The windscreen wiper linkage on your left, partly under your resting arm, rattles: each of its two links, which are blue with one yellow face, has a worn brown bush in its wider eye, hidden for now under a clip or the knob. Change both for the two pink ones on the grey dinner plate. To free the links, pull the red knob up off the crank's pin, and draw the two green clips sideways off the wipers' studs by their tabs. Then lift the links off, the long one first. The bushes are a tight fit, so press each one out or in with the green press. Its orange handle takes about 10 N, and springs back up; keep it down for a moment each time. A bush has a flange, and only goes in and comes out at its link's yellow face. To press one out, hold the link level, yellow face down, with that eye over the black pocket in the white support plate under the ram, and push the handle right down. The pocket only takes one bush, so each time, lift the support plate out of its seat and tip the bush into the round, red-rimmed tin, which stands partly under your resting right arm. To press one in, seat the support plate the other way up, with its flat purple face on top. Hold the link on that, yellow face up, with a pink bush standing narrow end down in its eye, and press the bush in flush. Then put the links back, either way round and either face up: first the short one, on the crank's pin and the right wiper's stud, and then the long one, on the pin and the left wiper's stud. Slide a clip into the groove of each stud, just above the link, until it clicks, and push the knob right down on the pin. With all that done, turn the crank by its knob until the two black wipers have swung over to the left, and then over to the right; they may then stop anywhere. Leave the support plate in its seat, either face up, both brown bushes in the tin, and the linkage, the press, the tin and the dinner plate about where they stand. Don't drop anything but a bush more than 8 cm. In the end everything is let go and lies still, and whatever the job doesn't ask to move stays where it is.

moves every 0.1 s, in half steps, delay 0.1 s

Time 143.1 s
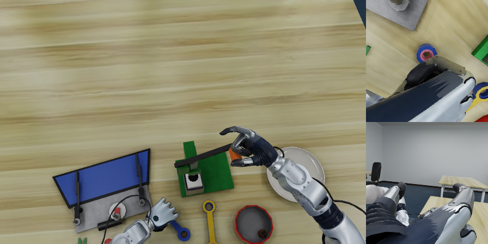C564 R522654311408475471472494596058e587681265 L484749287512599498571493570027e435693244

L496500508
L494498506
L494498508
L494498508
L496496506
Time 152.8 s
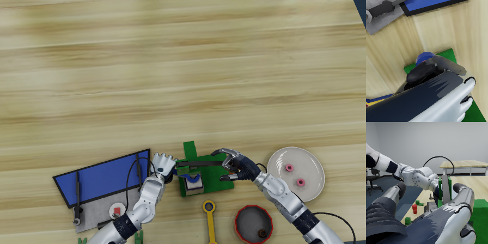C564 R520695313405483474472506596059e584698262 L487730320515599503521494598015e445699262

R500530496
R498532496
R498532496
R498526496
R498520496
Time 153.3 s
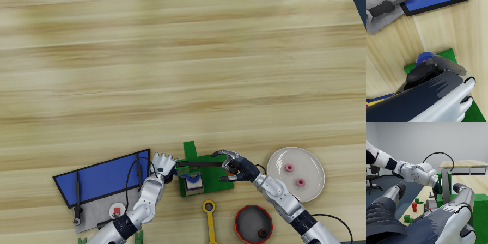C564 R520698313405483474472505596059e583699262 L487730320515599503521494598015e445699262

R498520496494500496500
R498518496494500496500
R498518494494498496500
R498518494492498496500
R498516496494498496500
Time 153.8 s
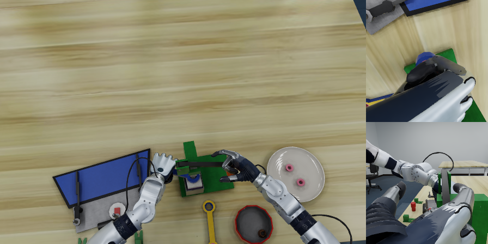C564 R520698313405483474473504596059e583699262 L487730320515599503521494598015e445699262

R498516496494498496500
R498516496494498496500
R498516496494498496500
R498516496494498496500
R498486496494498496471
R498456496494498496471
R498442494494498498488
R498418496
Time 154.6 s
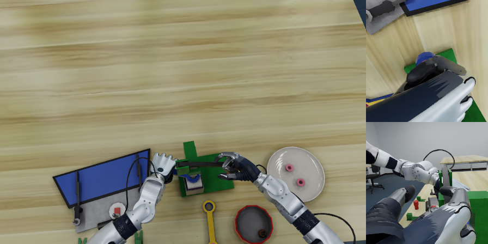C564 R520697313405486474472510596031e585697262 L487730320515599503521494598015e445699262

R498406498504500506500
R498414498
R500414496504500508500
R504410494507500510500
R504416494509500512500
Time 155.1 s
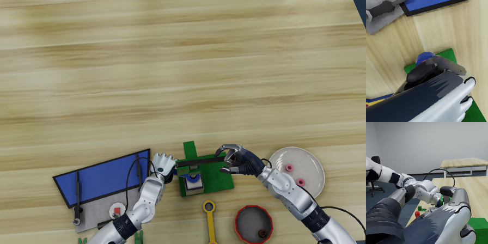C564 R520681313405485474472509596031e587689263 L487730320515599503521494597015e445699262

R506418494511500513500
R506416494513500515500
R508416494515500513500
R508424494513500511500
R508434496511500509500 L500496500
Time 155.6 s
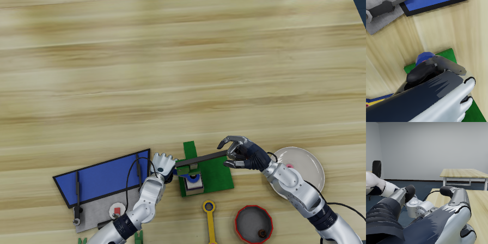C564 R521664312406479472471500596031e587684264 L487730320515599503521494597015e445699262

R508436496509500512500 L500492500
R506438498509498510500 L500488500
R504440498506496506500 L498486500
R516452493504490504500 L501490486
R527466486500484502500 L504492472
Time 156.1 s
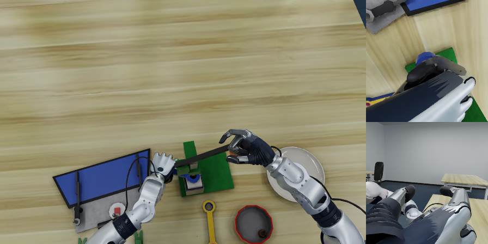C564 R521655311408477469469496595031e587681265 L487728320515599502522495597015e445698262

R547486477496482502500 L508494464
R556500471496482504500 L510498463
R558514463496482504500e522504455 L510498469
R554516459498482504500 L511498473
R546526457498482502500 L511498477
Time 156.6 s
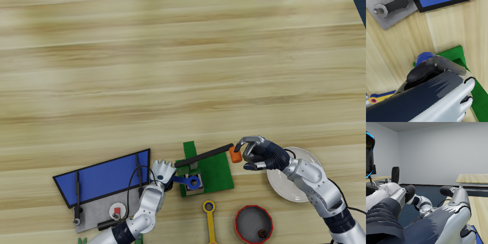C564 R531659307413474459457504590031e590680259 L487728314515599502520495598015e443699259

R542534458496482500500 L507498482
R526520468500486502500 L509502483
R517528473496486502500 L509504485
R511542475492486502500 L511504485
R511562473486486501500e503528484 L511504483498506500490
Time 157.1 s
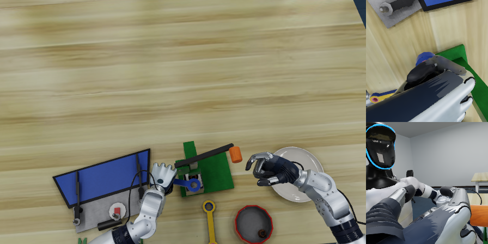C564 R538670299418470452446514583031e592681252 L487727312515599504518493598015e443699258

R505538482492490500500e501524490 L511504483498506500490
R493538484490488501500 L513506483498506500490
R485542489488488499500 L513506483498506500490
R483554489482488499500 L513506481498508500490
R488540493486492499500 L513504485498508500490
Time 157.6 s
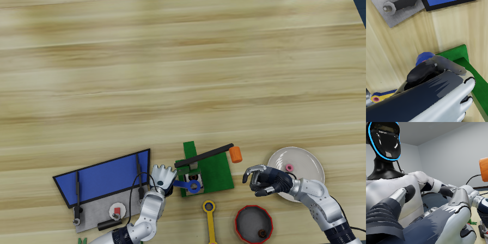C564 R537682296422463449439524575031e592687251 L487727310515599503518494598015e443699258

R486530499488494499500 L511502489500508500490
R484524503488496501500 L510502491500506500490
R484522505488496501500 L510502491500506500490
R488518505490498499500 L510502491502506500490
R490512505494498498500 L510502491502506500490
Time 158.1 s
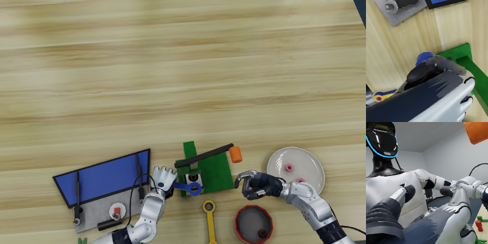C564 R534688296424458450436531570031e591690253 L488727309515599503519494598015e442699257

R490510505496498500500 L508502494502506500490
R490508505496498500500 L506500496
R490508505496498500500
R492506504496498500500
R494502504
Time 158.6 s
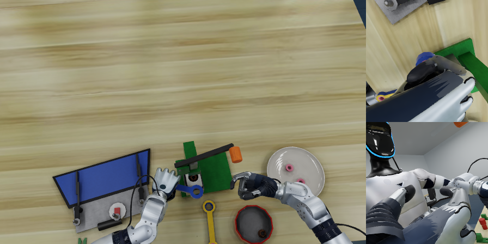C564 R531692296425456450435536566031e590692254 L489728308515599503523494597015e442700257

R498498504
R500494502
R500492502
R500492502
R500492502
R500492502
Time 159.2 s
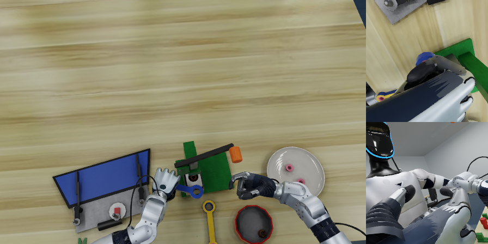C564 R531693297425455451434537566031e589693255 L489728308515599503523493597015e442700257

R500494502
R500496502
hold
hold
R484522509486496499500 L498504496502506498490
R469546518470490498500 L496506494504514498490
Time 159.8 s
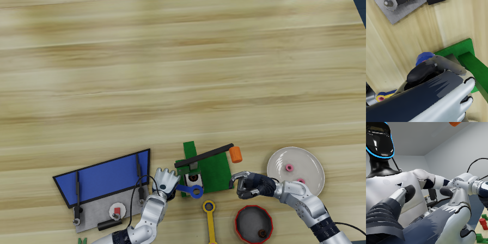C564 R530692297426455450434536566031e588694256 L489728308515599504523492597015e441699256

R473546514472490496500 L498506492502512498490
R477560511467490492500 L489502491506520496490
R476566509464486492500 L479502485512528491490
R472580498458482494500 L473492479516534491490
R475588483458482494500 L481478479517538487490
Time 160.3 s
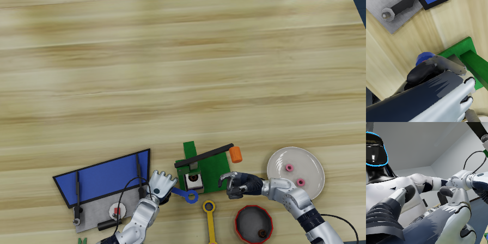C564 R524702300429446455430550551031e584698261 L485729306518598508536486592015e437696250

R483570479468488496500 L489476485513528489490
R482560465474488497500 L495476486509524489490
R479556449476488499500 L499474486509522487490
R473560437474488501500 L495472484511524489490
R479540453482490503500 L495482490506514492490
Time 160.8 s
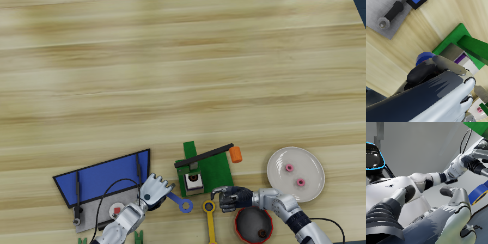C564 R520716294432437463427560533031e580704261 L483723302527595515554473579015e433687244

R471524452478490509500 L503474490510518491490
R463516442473488516500 L511466485515524489490
R469510452477490513500 L519460483521532489490
R482504471486492507500 L527460482523534489490
R493502486494494502500 L535466484523534489490
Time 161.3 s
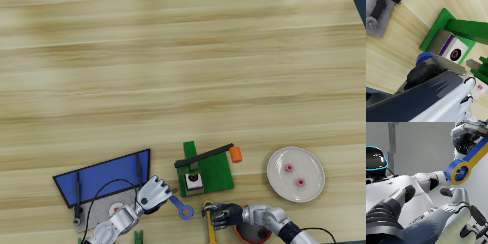C564 R515720286438427470421558520031e578709258 L487716298538590521568458560015e432684243

R495504488496496502500 L539470486524534491490
R495502490 L539480490524534491490
R495502490 L537488490524534493490
R498502492 L534494490522534493490
R498502494 L532496490520536495490
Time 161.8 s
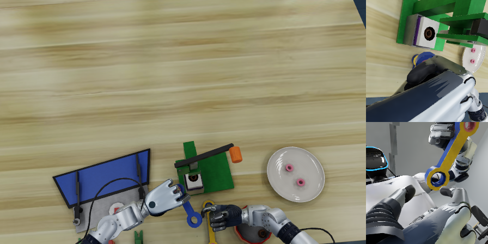C564 R514721285439427470421558519031e578709258 L496710296549583527577444532015e434687246

R498500496 L530496490514538497490
L529498488510540499490
L527502484504538502490
L523506483500534504490
L517506485496526502490
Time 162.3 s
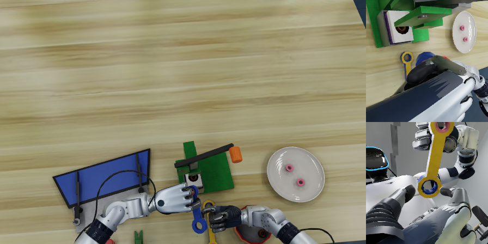C564 R514721284440426470420558518031e578709257 L503709294557579521581442500015e437690255

L513506485496520502490
L511506487496516500490
L509502487496516500490
L509502489496514498490
L509500489496514498490
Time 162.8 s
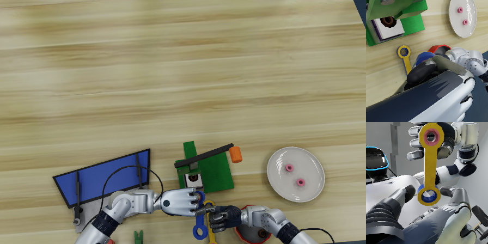C564 R514721284440426470420558518031e578710257 L506710290558581512581444486015e440691260

L510500491496512498490
L506498496496508498490
hold
hold
L502496502
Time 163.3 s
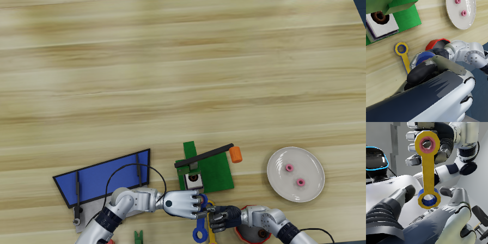C564 R514721284440426470420558518031e578710257 L507711289558581508581444480015e441691262

L502494502
L502494502
L502496500
hold
hold
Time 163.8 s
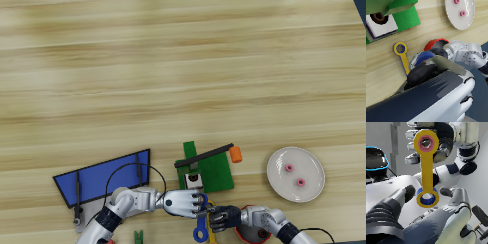C564 R514721284440426470420558518031e578710257 L508710289559580507580443481015e441691262

hold
hold
R498496498
R494492498
R492490498
R492488500498502500500
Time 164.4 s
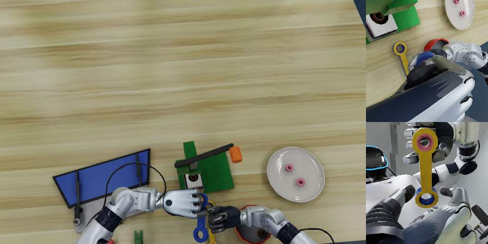C564 R513720284440426470421558518031e578710257 L508710289559580507580443481015e441691262

R492486500
R494486500498504500500
R494486500
R494486500
R496488500
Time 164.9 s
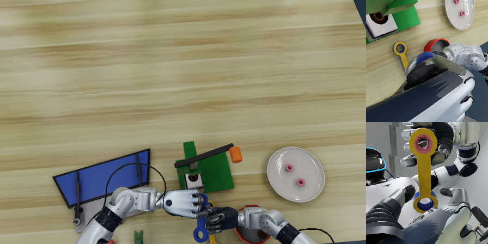C564 R511718283439426471421558518031e578709257 L508710289559580507580443481015e441691262

R496488498
R494486498
R496486498
R496486500
R494488500
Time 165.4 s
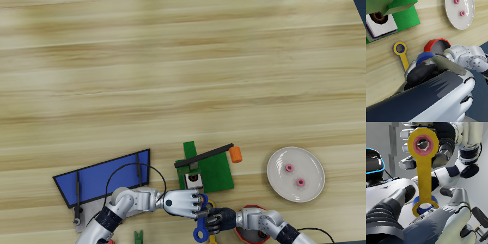C564 R509716282439426471421558518031e579709257 L508710289559580507580443481015e441691262

R494488500
R498492500
R500494502
R502496502
R502496504
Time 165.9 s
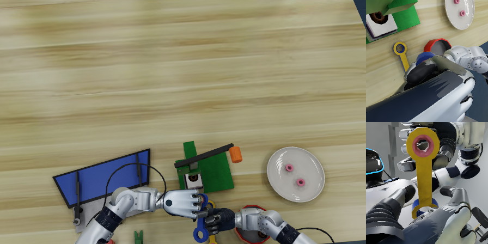C564 R508715282439426471421559518031e579709257 L508710289559580507580443481015e441691262

R502496504
hold
hold
hold
R500500500500500500468
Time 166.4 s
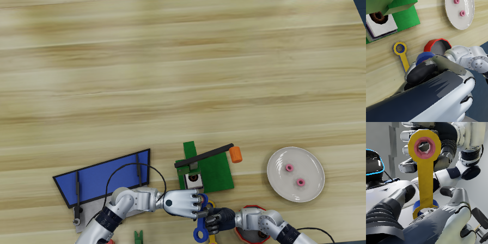C564 R509714282439426472421558518031e579709257 L508710289559580507580443481015e441691262

R500500500500500500468
R500500500500500500487
R500500500500500500487
R500500500500500500487
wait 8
L500498500500500500520
L500498500500500500520
L500500500500500500514
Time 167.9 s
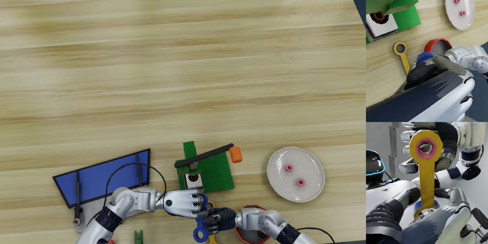C564 R509714282439426472421559518016e579709257 L508709289561579506579441481026e441691262

L498506502
L498506502
L498504502
hold
L484484499
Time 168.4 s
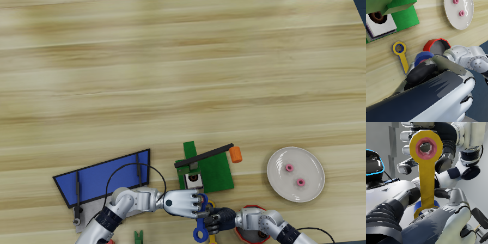C564 R509714282439426472421559518016e579709257 L508710289560580507580442482027e441691261

L470466498
R510512503506498500490 L460448494500492504500
R519522509512496499490 L458442492502488506500
R519526509528494494490 L451468491503478514500
R514522505538492492490 L448494493503472518500
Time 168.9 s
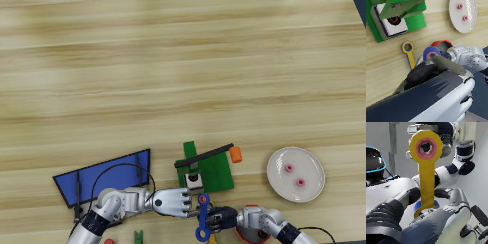C564 R511717283439429466421558521016e579709258 L499702288553584513585448487027e436683255

R506516500544488492490 L444522495501466522500
R504516500546488491490 L444532497503466524500
R498514498546488491490 L444540497503466526500
R496514496548488491490 L442542499504468528500
R492514494548486491490 L442544499504468528500
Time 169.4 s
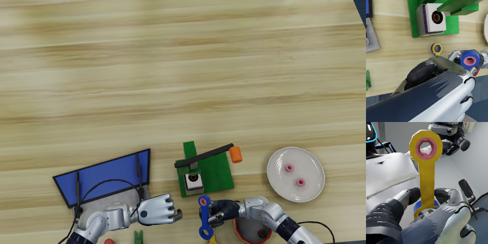C564 R511719283439448440422554532016e578708261 L485710286530592523594467510027e433672243

R492514494548486491490 L440546497504466528500
R490514493546486493490 L438546493504466528500
R488514493546486493490 L437546491503466526500
R486514493546486493490 L435544488503466526500
R486516493548486493490 L433546484502464528500
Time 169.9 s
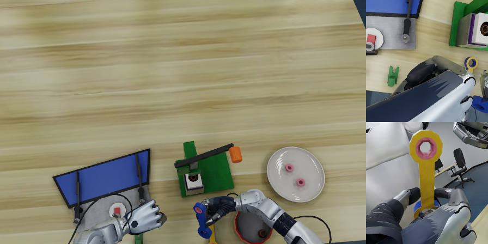C564 R510722282444472422421547540016e576707264 L474719285507596528594484531027e435661238

R484516495548486493490 L453532487499476520500
R484514493548486495490 L475518491499488510500
R484514493548484495490 L488510495
R484514493548484495490 L490508493
R482514495548484495490 L492508492
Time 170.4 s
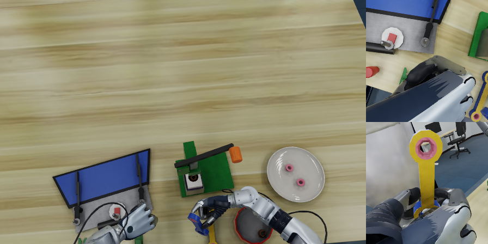C564 R506726280453506412418535546016e574707267 L468722284495595530590492542027e437657237

R482516495548484497490 L492508492
R482516497548484497490 L494506494
R484516497548484497490 L496504496
R484516499548484497490
R484516499548482497490
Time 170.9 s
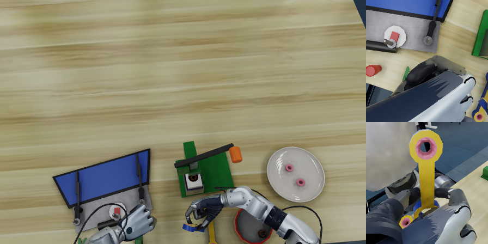C564 R504729279463534414414524546016e572706269 L467723283493596529590494542027e437657237

R484516501548482497490
R484518503548482497490
R486518505548482499490
R486518507548482499490
R486520509548482499490
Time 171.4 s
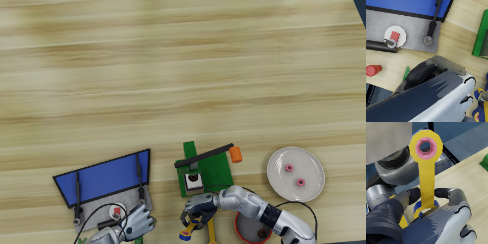C564 R501734280476565428409510539016e569705272 L467723283493596529590494542027e437657237

R486520509548482499490
R487520513548480499490
R487520515546480499490
R487522517546480499490
R491524519546482499490
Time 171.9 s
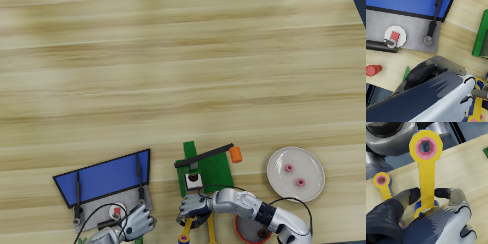C564 R499739281486586450404500527016e567705274 L467723283493596529590494542027e437657237

R491524519546480499490
R491524519546480499490
R491526519546478499490 Le496508492
R493526518546478499490 Le496508492
R493526516546478499490e488508499 L500504496
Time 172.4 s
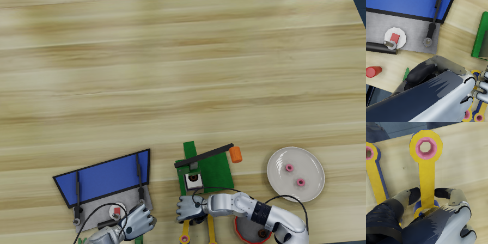C564 R498744284492597476401495513016e565705275 L467722283493595530590493542027e437657237

R495526514546476499490e490510497 L499508490
R495524512544476502490 L502500500
R495520510542478502490 L502498504
R494516504528484500490
R494512500514490503490
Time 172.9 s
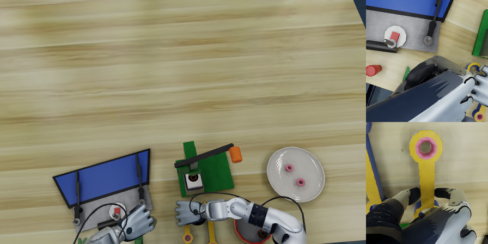C564 R498750286495600507400496493016e564706275 L467723283493596528590494542028e436658236

R494512500506496504490
R494514502
R496516502
R494516504
R496510502
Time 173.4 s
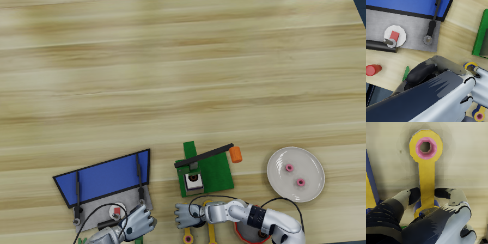C564 R498753286494599509401495491016e563707274 L467723282493596528590494542028e436658236

R496504502
R496500502
R496500502
R496500502
R496500502
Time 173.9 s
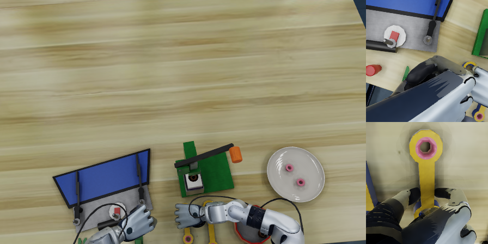C564 R497754286494599509401494491016e563707274 L467723282494596528590494542028e436658236

hold
hold
hold
hold
R500498500500500500540
